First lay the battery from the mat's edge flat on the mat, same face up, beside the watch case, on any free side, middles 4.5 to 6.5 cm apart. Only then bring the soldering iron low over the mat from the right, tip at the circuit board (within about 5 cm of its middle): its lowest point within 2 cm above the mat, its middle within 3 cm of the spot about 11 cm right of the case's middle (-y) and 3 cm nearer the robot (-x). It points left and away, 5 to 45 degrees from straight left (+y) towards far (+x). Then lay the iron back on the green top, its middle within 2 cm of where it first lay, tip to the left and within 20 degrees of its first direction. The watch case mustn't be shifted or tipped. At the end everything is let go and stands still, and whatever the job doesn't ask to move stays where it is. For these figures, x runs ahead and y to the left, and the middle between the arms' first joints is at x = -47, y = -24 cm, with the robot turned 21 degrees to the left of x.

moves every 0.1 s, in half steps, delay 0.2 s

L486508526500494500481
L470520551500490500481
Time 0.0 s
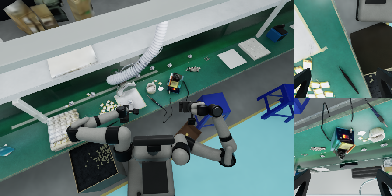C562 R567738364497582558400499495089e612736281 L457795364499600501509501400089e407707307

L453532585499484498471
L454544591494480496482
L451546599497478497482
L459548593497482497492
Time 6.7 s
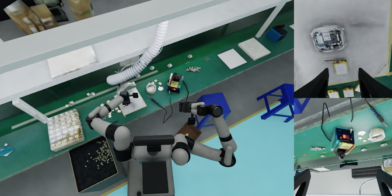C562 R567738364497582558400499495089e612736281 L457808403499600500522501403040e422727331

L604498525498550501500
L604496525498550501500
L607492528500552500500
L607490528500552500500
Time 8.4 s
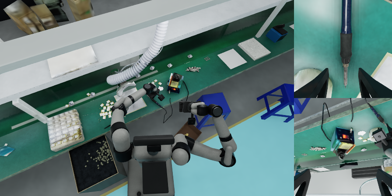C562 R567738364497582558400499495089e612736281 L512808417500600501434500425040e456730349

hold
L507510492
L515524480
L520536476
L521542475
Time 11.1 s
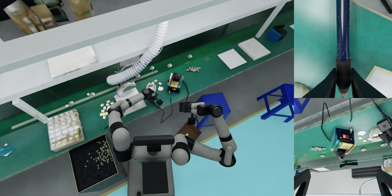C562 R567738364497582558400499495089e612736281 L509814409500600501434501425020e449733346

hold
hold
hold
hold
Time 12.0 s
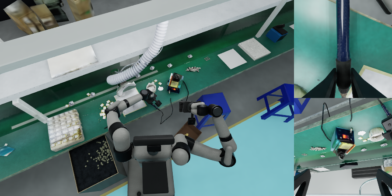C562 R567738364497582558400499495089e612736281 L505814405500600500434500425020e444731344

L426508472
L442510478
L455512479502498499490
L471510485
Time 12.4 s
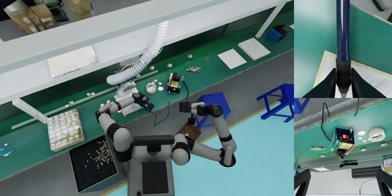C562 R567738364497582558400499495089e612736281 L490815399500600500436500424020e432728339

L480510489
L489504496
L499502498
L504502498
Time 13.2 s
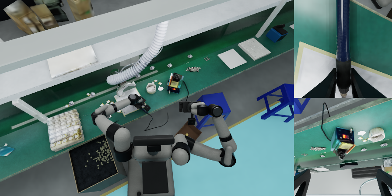C562 R567738364497582558400499495089e612736281 L483816396499600501436500423020e427726335

hold
hold
hold
hold
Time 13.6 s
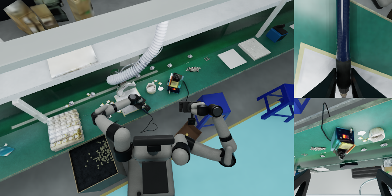C562 R567738364497582558400499495089e612736281 L483816396500600501436501423020e427726335

hold
hold
hold
hold
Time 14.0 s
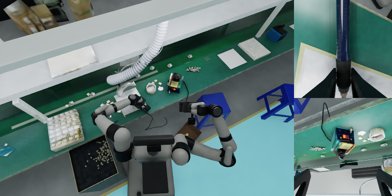C562 R567738364497582558400499495089e612736281 L483816396500600501436501423020e427726335

hold
hold
hold
hold
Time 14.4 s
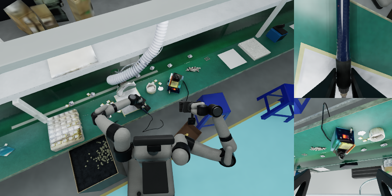C562 R567738364497582558400499495089e612736281 L483816396500600501436501423020e427726335

hold
hold
hold
hold
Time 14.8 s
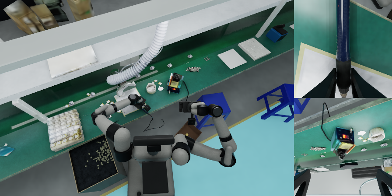C562 R567738364497582558400499495089e612736281 L483816396500600501436501423020e427726335

hold
hold
hold
hold
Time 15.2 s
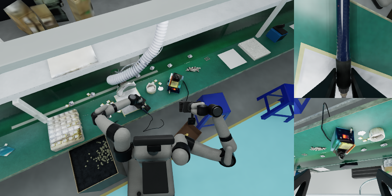C562 R567738364497582558400499495089e612736281 L483816396500600501436501423020e428726336

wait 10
L523494512
L546486523
L579482539
L595484549500504500490
L594490547
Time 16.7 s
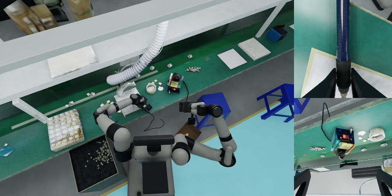C562 R567738364497582558400499495089e612736281 L489816399500600500436500423020e432727338

L589496541
L576504531
L567504527
L550512519
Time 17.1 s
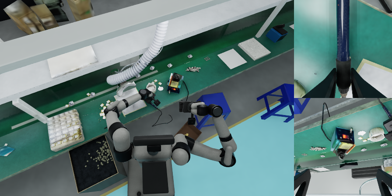C562 R567738364497582558400499495089e612736281 L505814409500600501435501424020e446731345

L535520515
L518524505
L507522501
L504510500
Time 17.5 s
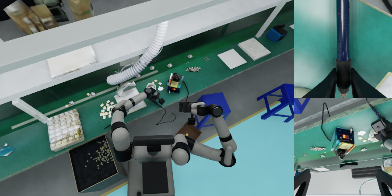C562 R567738364497582558400499495089e612736281 L514817412500600501435500424020e456734348

L503504501
L503504501
L503504501
L503504501
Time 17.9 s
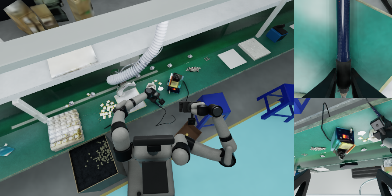C562 R567738364497582558400499495089e612736281 L514818412500600500435500424020e457735348

L503504501
L503504501
L503504501
L503504501
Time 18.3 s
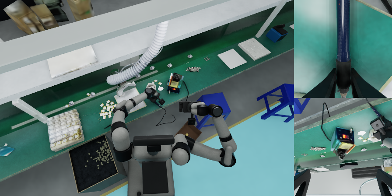C562 R567738364497582558400499495089e612736281 L514818412500600500435500424020e457735348

L503504501
L503504501
L503504501
L503504501
L503504501
L503504501500502500528
L503504501500502500528
L502504499500500500522
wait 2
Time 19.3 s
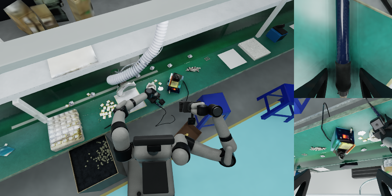C562 R567738364497582558400499495089e612736281 L514819412500600500434500425045e458736348

hold
hold
L501480502
L501462502
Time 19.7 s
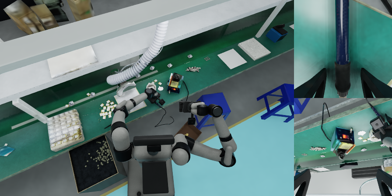C562 R567738364497582558400499495089e612736281 L514819412500600500434500425047e457735348

L500442500
L491432500
L488442499
L490456498
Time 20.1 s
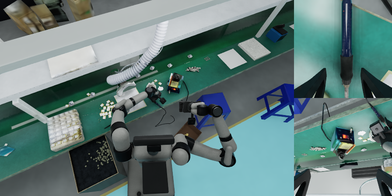C562 R567738364497582558400499495089e612736281 L516811412501600501433501425047e456733348

L492478497
L492492497
L494500496
L496500495
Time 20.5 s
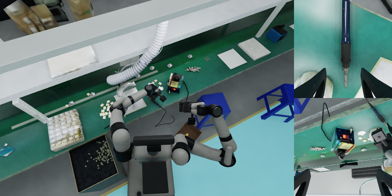C562 R567738364497582558400499495089e612736281 L515804413501600501433501425047e453729349

L496500495
L496500495
L495500498
hold
hold
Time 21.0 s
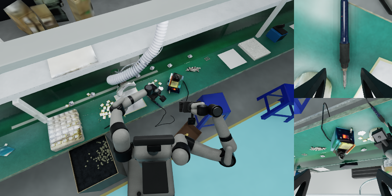C562 R567738364497582558400499495089e612736281 L515804412500600501434501425047e453729349

hold
hold
hold
hold
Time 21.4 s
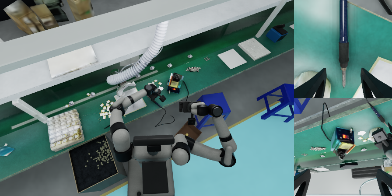C562 R567738364497582558400499495089e612736281 L515804412500600500434500425047e453729349

hold
hold
hold
hold
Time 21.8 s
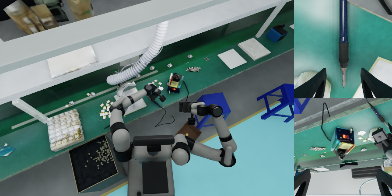C562 R567738364497582558400499495089e612736281 L515804412500600500434500425047e453729349

hold
hold
hold
hold
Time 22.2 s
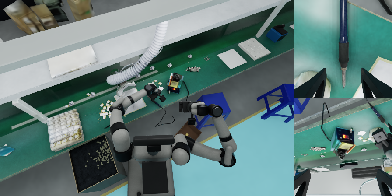C562 R567738364497582558400499495089e612736281 L515804412500600500434500425047e453729349

done
